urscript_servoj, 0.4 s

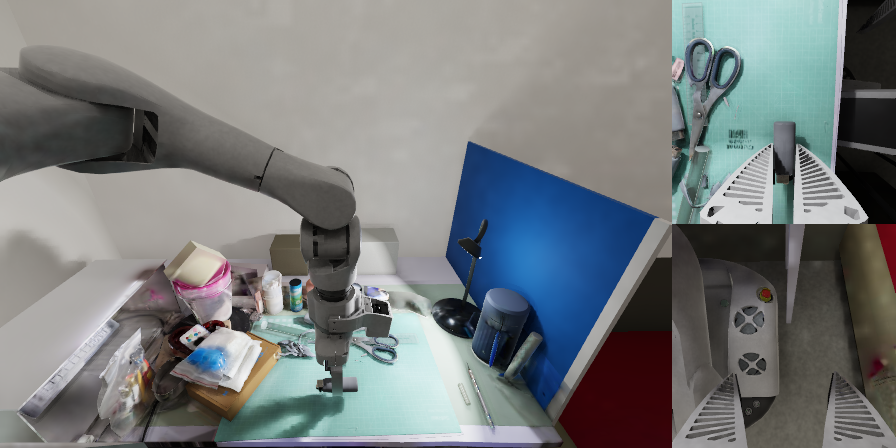R joints -144 -5 11 -138 6 -59 7, -101 -300 -187, 34 0 -94, 0 -100 0, 119. L joints -22 21 117 -115 -96 65 1, 106 32 44, 1 0 -100, -100 -2 -1, 26. Base. Camera -239 24 574, 89 1 -45, 0 -100 -2
servoj([-2.5082, -0.0880, 0.2004, -2.4077, 0.1038, -1.0372, 0.1249]) # right
rq_move(2) # right
servoj([-0.3837, 0.3653, 2.0424, -2.0042, -1.6774, 1.1305, 0.0132]) # left
rq_move(200) # left
set_base([0.000, 0.000, 0.0000])

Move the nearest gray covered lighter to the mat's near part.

servoj([-0.5531, 0.3861, 2.2777, -2.1932, -0.8672, 0.7545, -0.5848]) # left
rq_move(215) # left
